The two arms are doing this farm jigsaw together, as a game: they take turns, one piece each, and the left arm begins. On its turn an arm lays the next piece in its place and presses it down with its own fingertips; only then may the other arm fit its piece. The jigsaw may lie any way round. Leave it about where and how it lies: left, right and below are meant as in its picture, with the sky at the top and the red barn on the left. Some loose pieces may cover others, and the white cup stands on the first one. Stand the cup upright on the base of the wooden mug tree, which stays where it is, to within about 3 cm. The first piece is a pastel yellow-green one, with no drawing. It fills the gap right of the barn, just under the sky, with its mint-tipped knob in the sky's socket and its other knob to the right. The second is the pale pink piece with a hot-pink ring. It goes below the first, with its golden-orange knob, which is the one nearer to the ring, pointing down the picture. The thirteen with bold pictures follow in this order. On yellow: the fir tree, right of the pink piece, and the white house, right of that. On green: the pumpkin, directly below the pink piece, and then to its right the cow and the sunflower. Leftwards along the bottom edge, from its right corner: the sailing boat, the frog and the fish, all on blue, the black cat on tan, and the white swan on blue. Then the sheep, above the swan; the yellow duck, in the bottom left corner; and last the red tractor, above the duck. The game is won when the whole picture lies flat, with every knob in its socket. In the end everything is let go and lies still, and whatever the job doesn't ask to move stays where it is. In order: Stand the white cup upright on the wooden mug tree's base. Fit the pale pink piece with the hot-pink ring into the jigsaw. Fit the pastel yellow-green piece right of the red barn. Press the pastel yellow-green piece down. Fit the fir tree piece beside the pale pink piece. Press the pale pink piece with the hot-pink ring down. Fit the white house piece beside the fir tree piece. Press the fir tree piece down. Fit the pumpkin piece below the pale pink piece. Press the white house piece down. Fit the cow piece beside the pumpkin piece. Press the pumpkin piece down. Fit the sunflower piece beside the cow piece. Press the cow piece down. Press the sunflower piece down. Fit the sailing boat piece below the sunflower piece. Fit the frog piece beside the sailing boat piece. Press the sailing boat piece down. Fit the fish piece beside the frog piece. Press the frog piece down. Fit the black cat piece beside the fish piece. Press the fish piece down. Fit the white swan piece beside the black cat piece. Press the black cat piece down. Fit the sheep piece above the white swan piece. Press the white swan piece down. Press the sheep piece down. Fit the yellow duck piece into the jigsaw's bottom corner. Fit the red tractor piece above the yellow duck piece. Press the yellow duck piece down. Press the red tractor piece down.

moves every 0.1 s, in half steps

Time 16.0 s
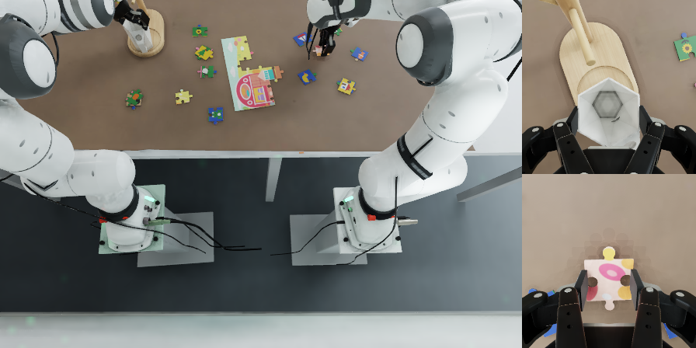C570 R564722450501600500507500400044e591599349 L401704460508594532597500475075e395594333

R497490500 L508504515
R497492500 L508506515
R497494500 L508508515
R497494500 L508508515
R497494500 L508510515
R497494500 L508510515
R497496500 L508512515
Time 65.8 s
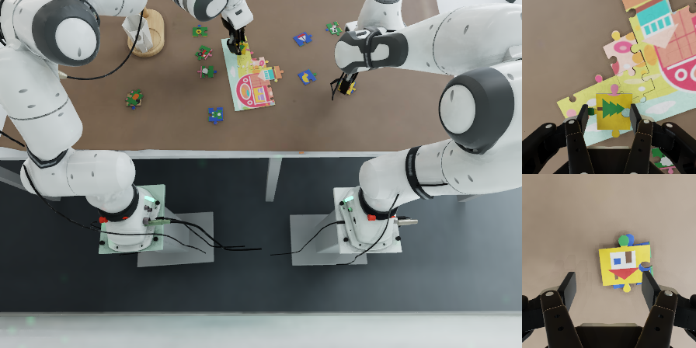C570 R582721410500600498552501585067e598591312 L490718450511599505472508404057e406611366

R525482480504478502500 L528512523500554503490
R518482484503484500500 L530512519499554501490
R512484487503490500500 L531512518499554501490
R509484489503492500500 L530514519499554501490
R508484491501494501500 L527514522499554501490
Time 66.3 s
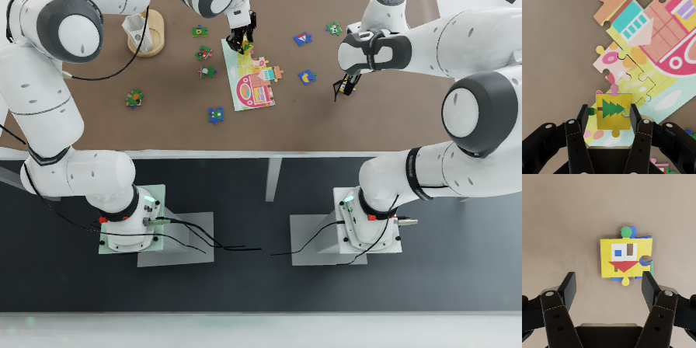C570 R584720409501600499547501588067e599591310 L495718450513599501440509420057e406614370

R508484491501494501500 L527516522499554501490
R508484491501494501500 L526516523499554501490
R506486489 L526516523499554501490
R506488489 L527516522497554500490
R505492490 L526516523496554501490
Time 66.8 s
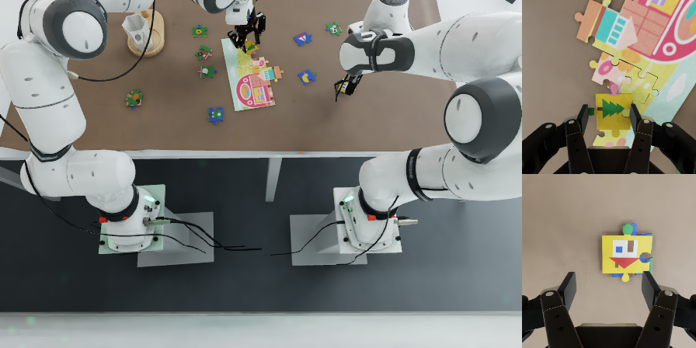C570 R585719408500600500544500590067e599591308 L500718450514599497416510447057e406618374

R503496495 L526518523496550501490
L518518524497534503490
L517520522497530503490
R497504503 L517522519497532503490
R497504503 L517522517498532504490
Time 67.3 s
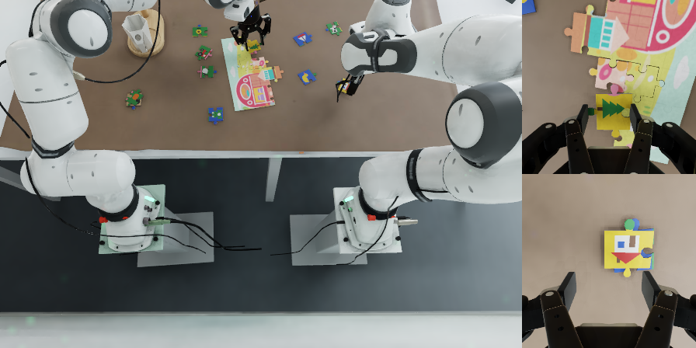C570 R585718407500600500544500590067e599591306 L503719451514599492405511469057e407623378

R496504504 L517522517498528504490
R496504504 L513526518498522504490
R496504504 L510528518498516504490
R496504504 L506526519498510504490
R496504504 L502524517498504504490
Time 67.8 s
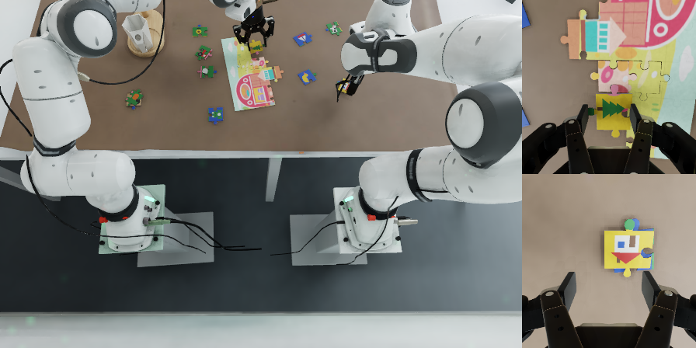C570 R585718407500600500544500590067e599591306 L505720451513599491402511481057e408626380

R496504504 L500520516
R497504503 L499518517
R498502504 L499518517
R500500506 L499518517
R500498506 L502516514
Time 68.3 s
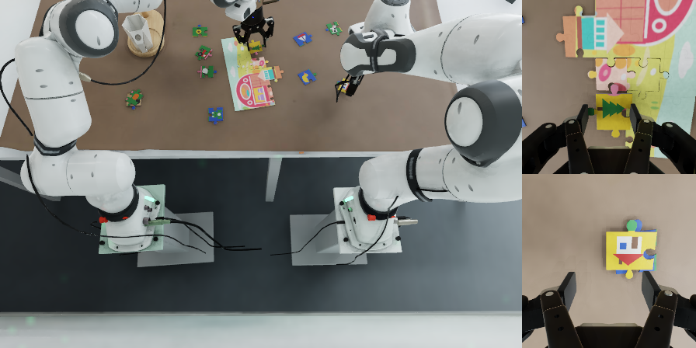C570 R585719407500600499545501589067e599591307 L504721452512599490402510482057e409627381

R500498506 L505512512
R500498506 L504506507
L503498503
L500494500
L499492499
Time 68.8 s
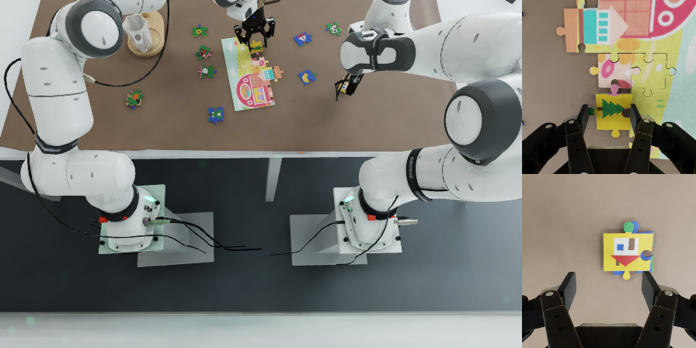C570 R585718408500600499545501589067e599591307 L505723453512599489402510482057e410630383

L497494497
L496496496
L495498497
L495498497
L495498497
L495498497
L495498497
R499506511 L495500497504500504490
R499512523 L495502497507500507490
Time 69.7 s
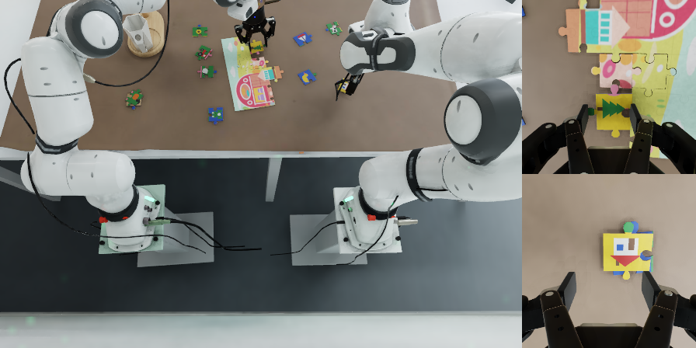C570 R585718408500600499545501589067e599591307 L506722453512599490402510481057e410630383

R499524533 L495506497509500510490
R499534535 L495510497511500512490
R501536534 L496510498511500512490
R500536524 L496510501511500512490
R499532517 L496510501509500510490
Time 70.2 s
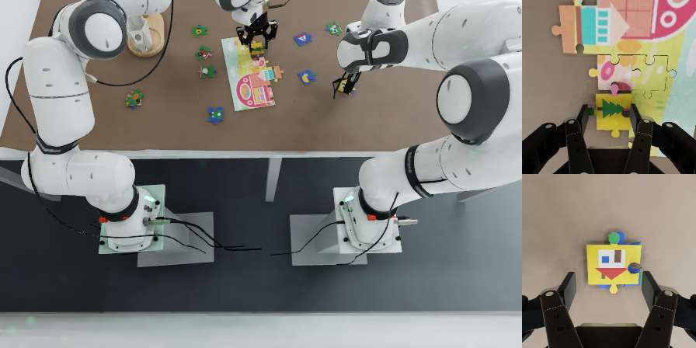C570 R585724413500600499545501590067e598591316 L506724453505600496402504482057e412629381

R499524511 L494510502508500509490
R500514506 L494510502507500507490
R498506504 L493512501507500507490
R500502503 L493510501504500504490
L494508500
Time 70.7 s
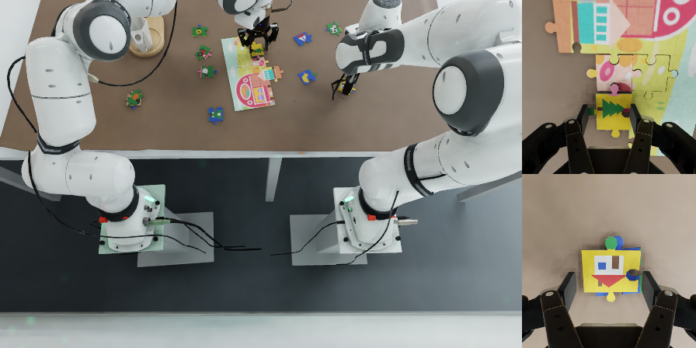C570 R585726414500600499545501590067e597591319 L506725453501600499402500482057e414629381

R500502503 L496506501
R500502503 L494506502
R500504503 L497506503
R500506500 L499506501
R500506500 L501506501
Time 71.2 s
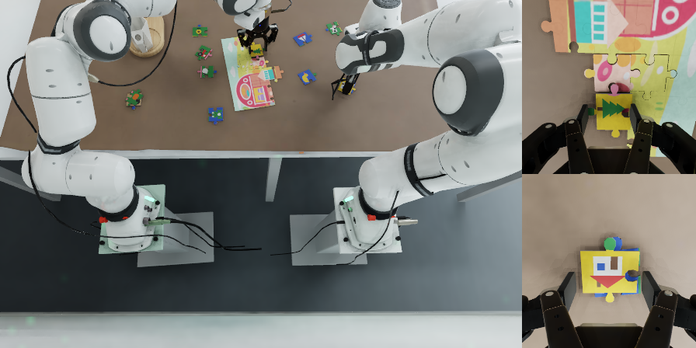C570 R585726414500600499545501590067e597591320 L505726453500600499402500482057e414629381

R500506500 L501506501
R500506500 L501506501
R500506500 L501506501
R500506500 L501506501
R501504499 L501506501
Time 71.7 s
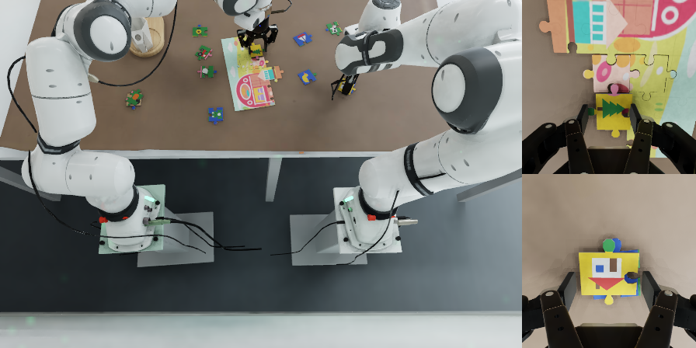C570 R585727414500600499545501590067e597591320 L505726452499600499402499482057e414629381

L503506503
L503506503
L503504503
L501504501
hold
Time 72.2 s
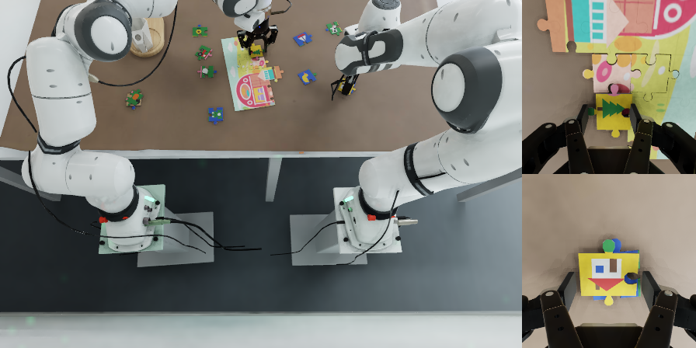C570 R585727414500600499545501589067e597591321 L505727453500600499402500482057e415629381

hold
hold
hold
hold
hold
hold
hold
hold
hold
hold
hold
hold
hold
hold
hold
L501500499
L503500500
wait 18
L500500503
hold
hold
hold
hold
hold
hold
hold
hold
hold
hold
L503502500
hold
hold
hold
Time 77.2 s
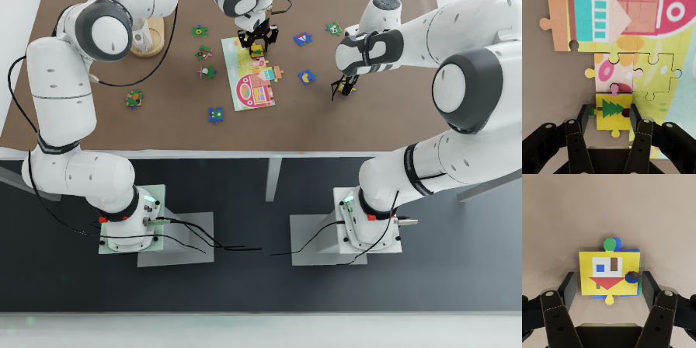C570 R585727414500600499545501590067e597591320 L505727453500600500402500482057e415629381

hold
hold
R500500500500502500480 L499500499500502500514
R500500500500502500480 L499498499500502500509
R500500500500502500480 L499498499500502500509
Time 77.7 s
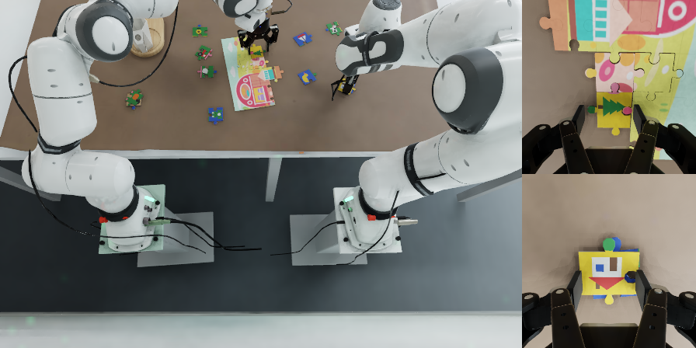C570 R585727414500600500545501590055e597591320 L505728453500600500402500482066e415629381

R499500499500500500492
R499502499500500500492
R499502499500500500492
hold
hold
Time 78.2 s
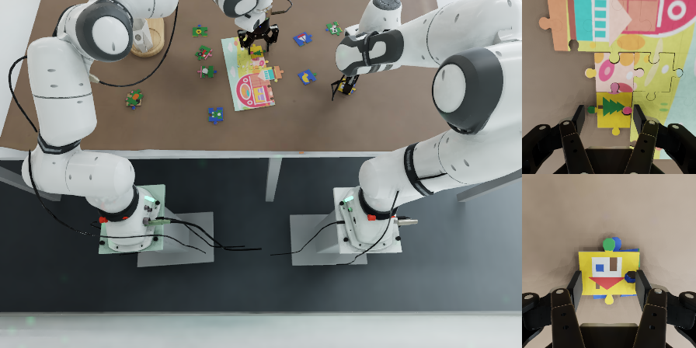C570 R585727414500600499545501590055e597591320 L505728453500600500402500482066e415629381

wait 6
L497488500
L497476500
R500496500 L493474495
R500492500 L488474489
R500482500 L485482489501500501460
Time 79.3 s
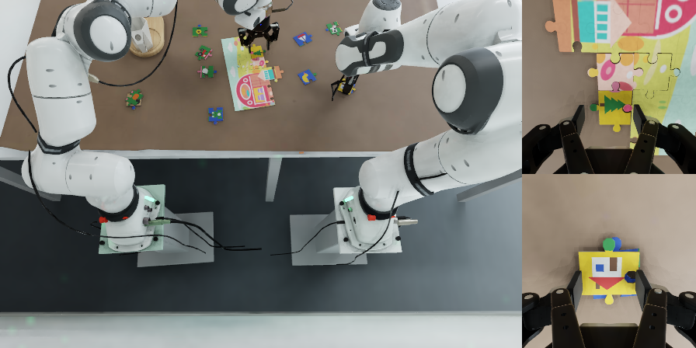C570 R585727414500600500544501590055e597591320 L506725453501600500402501483066e414629381

R500472500 L485490489501500501460
R500464500 L487498488501500501460
R500458500 L487504488500500503472
R501464501 L488506489501500501488
R503474503 L489508491501500501495
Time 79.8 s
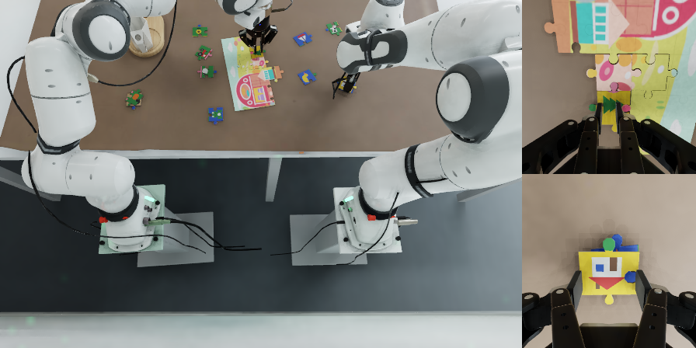C570 R584723413500600500544500590055e598591316 L505725453501600499401500483020e414629381

R501482504 L489510491
R501490504 L489510494
R501492504 L490512495
R501492504 L492512497
R502492506 L493514498
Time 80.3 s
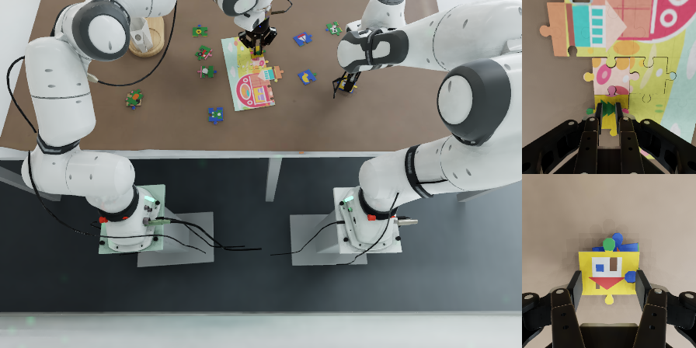C570 R584722413500600500544500590055e598591315 L505726452500600499401500483020e414629381

R501492507 L494516500
R501494507 L494514500
R501496504 L493514498
L493514498
L492516497
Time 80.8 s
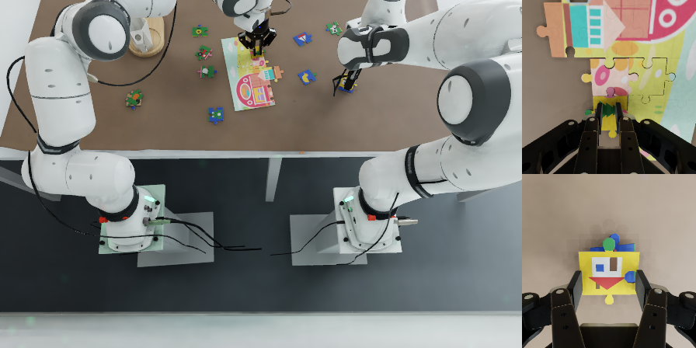C570 R584721414500600500544500590055e598591315 L505727451499600498401499483020e414629381

L490516495
L488516492
L488516492
L488516492
L489516494
L489516494
L489516494
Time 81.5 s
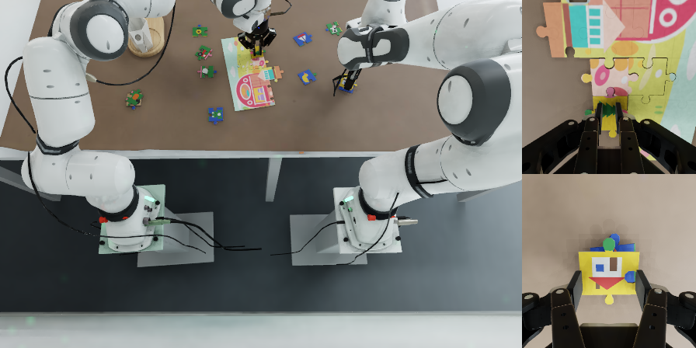C570 R584721414500600500544500590055e598591315 L505727451501600500401501484020e413628380

L489516494
L489516494
L489516494
L489518494
L489516494
L489516494
L489516494
L489516494
R494498502501506499490 L492502497
R490496506501510499490 L494488500
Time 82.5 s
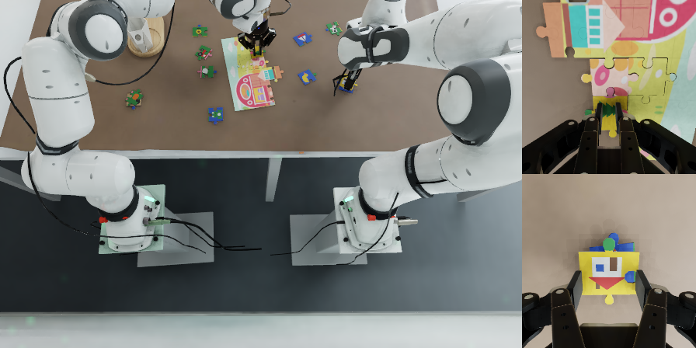C570 R585721414500600500546500589055e598591315 L505727451501600500401501484020e413627380

R481494514500518497490 L496474501
R472492522502526496490 L497460503
R461492534502536493490 L489456496500490503500
R455496543501542492490 L479454489497484503500
R452500548498546489490 L463460476497472503500
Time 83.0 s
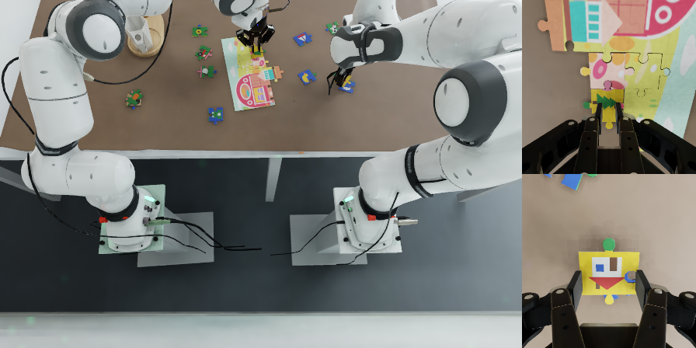C570 R578719417501600501564499577055e596591317 L503724453500600502402501480020e412625379

R453504552497548487490 L448468463496462501500
R454506557497548487490 L432474450496452501500
R454508559497548487490 L423476446497448500500
R457508560497548487490 L418478444499444499518
R455508561495550488490 L417480442501442499518
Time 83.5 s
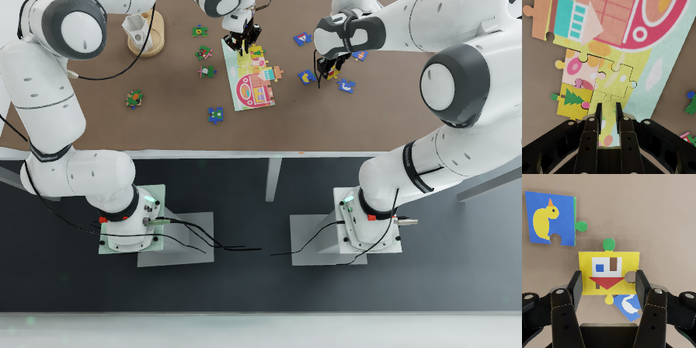C570 R568719423506600497586497551055e593592326 L490722447499600499412499453027e406616372

R454506559495550488490 L417480442501442499518
R451506559495548488490 L419480441501442499500
R451506559494548487490 L420478443501442499500
R448508559494548487490 L420478445503442500500
R445508559494548487490 L422476448503442500500
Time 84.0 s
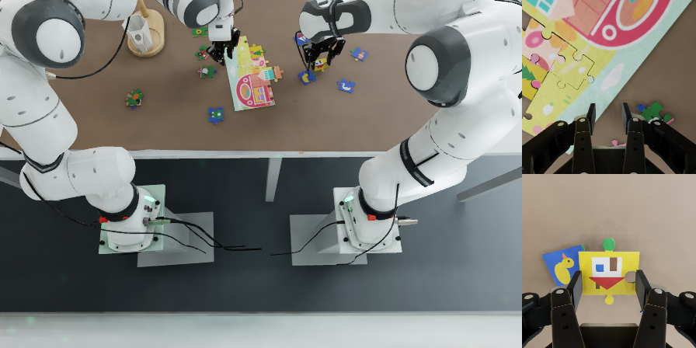C570 R559718430508599490598495520055e590595338 L475722438499600498433498426038e401606360

R445510559494548487490 L424476450504442499500
R445510559495548488490 L425476451504442499500
R443510559495548488490 L424476453504442499500
R443510559494550490490 L424476453506442500518
R441508557492550491490 L426474456506442500518
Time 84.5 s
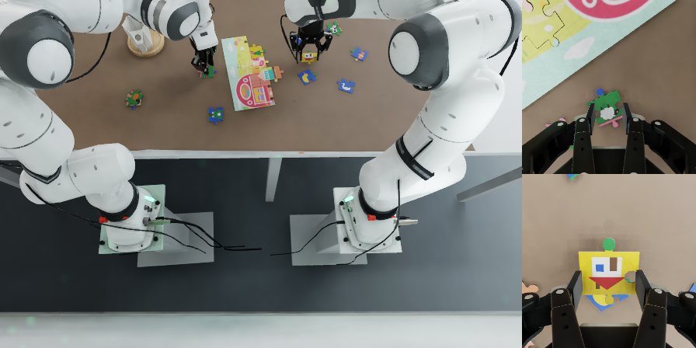C570 R550718438509598484599489487055e586600350 L459722429500600497463497407046e401598345

R438510557492550494490 L428474457507442502517
R437510556490552495490 L427472460508442501500
R437512556490552495490 L427472460508442501500
R437512556490552495490 L426472461508442501500
R437512556492552497490 L427472463508442501500
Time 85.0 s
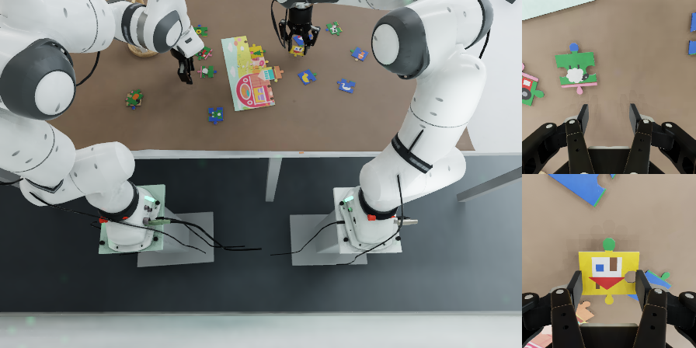C570 R539718445504597476589486456055e582607360 L444722421499600496497496400056e405595329

R437512556492552497490 L429472464508442501500
R439512554492552497490 L431472465509442498500
R439510554492552497490 L433472466509442498500
R439512554492552497490 L433472466509442498500
R437512556492552497490 L433472466508442501500
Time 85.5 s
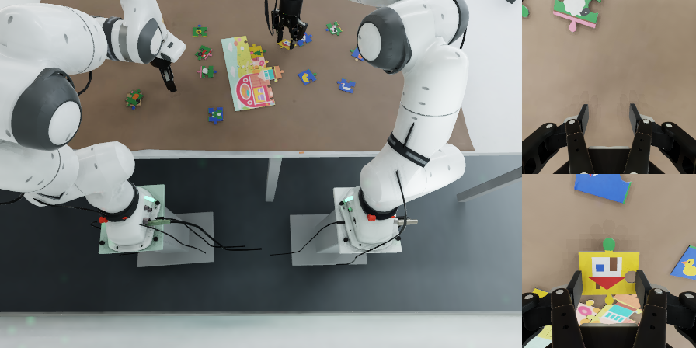C570 R529717453494595471569483430055e579615368 L428722413499600497533497406056e409594316

R439514554490552498490 L436472466508444501500
R439514554492552499490 L437472465507444499500
R440514553492550499490 L439470464509444498500
R442514552493548498490 L437470462506444498500
R446514548493544498490 L439470464506446498500e519518419
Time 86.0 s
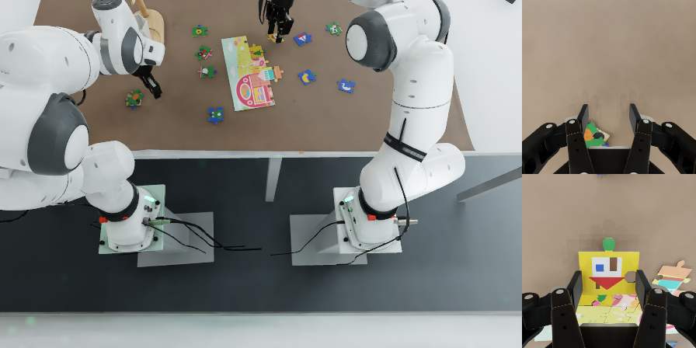C570 R519717460482593469543479412055e577623375 L413722406498600498563499423056e412596305

R452514542496538498490 L447468467506450498500
R464514532497528497490 L468470475504462496500
R472514525497522497490 L477470480504468496500
R475514523497518497490 L484470485504472496500
R476514521500516497490 L488472489504474496500
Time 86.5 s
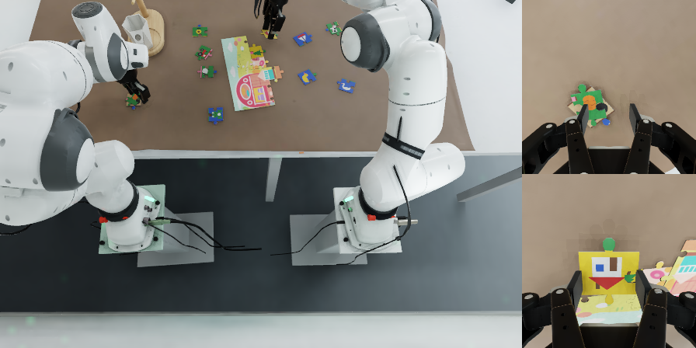C570 R513717464476592470528477407055e575627377 L403722400497600498579501439056e414597298

R482516519500510497490 L498472494506480495500
R485516516500508497490 L502472496505484493500
R486516515500508497490 L504472496505486493500
R486516515502508496490 L503472497503486495500
R485516513502508496490 L503472497504486496500
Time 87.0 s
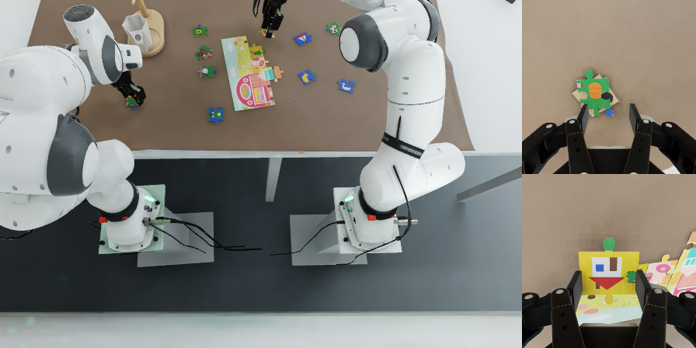C570 R512717465474592470523476406055e575628378 L399722398498600498585501447056e415598296

R487516512502506496490 L503470497504486496500
R488516513 L503470497504486496500
R489518512 L508470501506490495500
R491518514 L514472504505494493500
R491518511 L518472505505496493500
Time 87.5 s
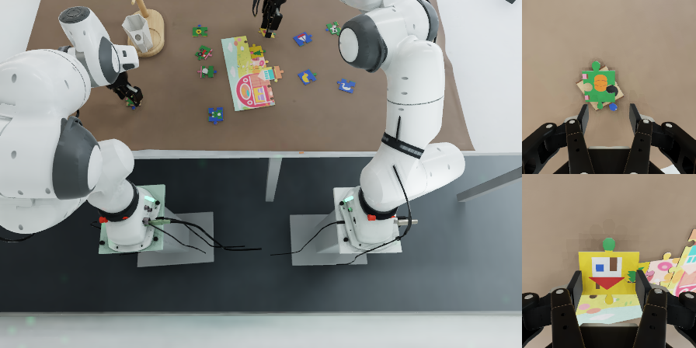C570 R511717466474592471522476405055e575629378 L396721397497600498588501452056e416599295

R491516511 L519472507503498495500
R491512508 L521472508503498495500
R497506505 L521472508503498495500
L519474510504498496500
R504496502 L515478508
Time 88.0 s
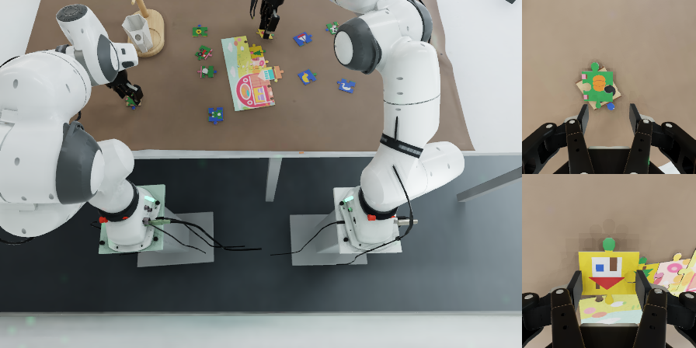C570 R510720467475593472521477405055e573631379 L398719397499600499588501453056e417600293

R503496500 L511486506
R503496497 L508496503
R502498496 L506502500
R502498496 L503506500
R502498496 L500506500
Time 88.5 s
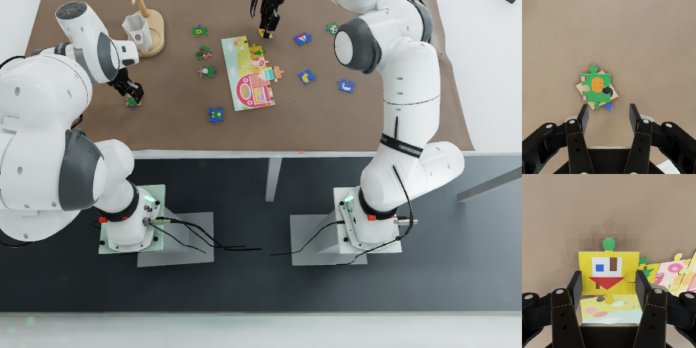C570 R510719467475593472520477405055e573631379 L399717398499600500588501453056e418600291

R502498496 L500506500
R502498496 L500506500
R502498496 L500506500
R502498496 L500506500
R502498496 L500506500
R502498496 L500506500
R502498496 L500506500
R502498496 L500506500
R500498494 L501504501
R500498494
R500498494
R502498496
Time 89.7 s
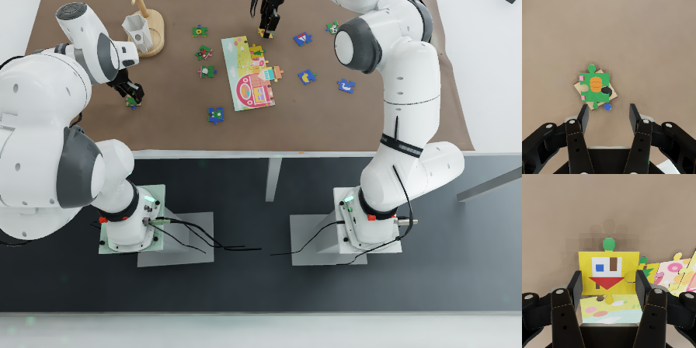C570 R510719467475593472521477405055e573630379 L399718397500600499588500453056e417600292

R502498496 L498498504
L498498504
R497502497503498497490 L495504515
R493504498506498495490 L488512526
R484508500513498488490 L482528534
